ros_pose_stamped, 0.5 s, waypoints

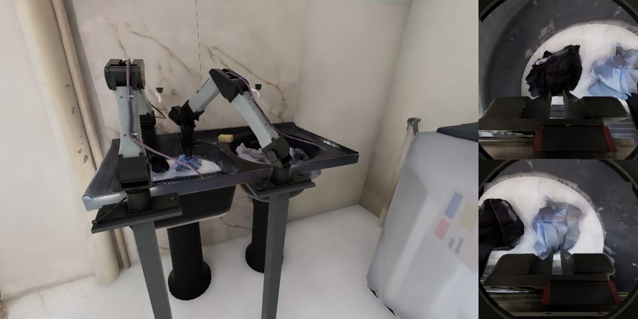R 426 41 -25, 48 3 -88, 1 -100 -3, 14. L 433 202 -25, 50 0 -87, 1 -100 0, 23. Camera -583 138 384, 86 -31 -40, -34 -94 0
right_pose: {position: {x: 0.4257, y: 0.0408, z: -0.0247}, orientation: {x: -0.968, y: 0.000, z: -0.249, w: 0.016}}
right_gripper: {position: 0.0142}
left_pose: {position: {x: 0.4327, y: 0.2018, z: -0.0246}, orientation: {x: -0.966, y: -0.003, z: -0.257, w: 0.002}}
left_gripper: {position: 0.0228}

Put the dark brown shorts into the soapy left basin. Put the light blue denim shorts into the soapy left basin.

right_pose: {position: {x: 0.4194, y: 0.0222, z: -0.1455}, orientation: {x: -0.973, y: -0.005, z: -0.232, w: 0.001}}
right_gripper: {position: 0.0534}
left_pose: {position: {x: 0.4175, y: 0.1920, z: -0.1501}, orientation: {x: -0.974, y: -0.003, z: -0.227, w: 0.002}}
left_gripper: {position: 0.0615}
